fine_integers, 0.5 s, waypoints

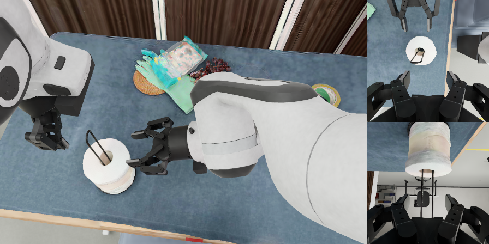R 372 166 204, -2 91 -42, -100 -2 1, 60. L 334 263 368, 0 0 -100, -100 0 0, 60. Camera 103 22 844, 48 5 -87, 10 -99 0
37191,16598,20362,-15419,15137,9889,6024,33382,26259,36752,-22244,22167,-60,5963

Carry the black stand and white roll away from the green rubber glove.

37012,25533,20426,-15178,15250,9810,5995,33309,26356,36826,-22261,22169,5,5967
